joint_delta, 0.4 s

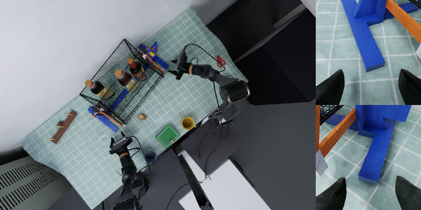R joints -18 109 -43 -72 -39 32, 412 -276 45, 66 42 -62, 54 -84 0, 57. L joints -20 90 -9 -13 -40 -1, 287 235 46, 78 -9 -62, -11 -99 0, 60. Camera 252 -44 1085, 3 -2 -100, -63 -78 0

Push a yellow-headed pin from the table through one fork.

R541572451573509453501 L537621436570438476500
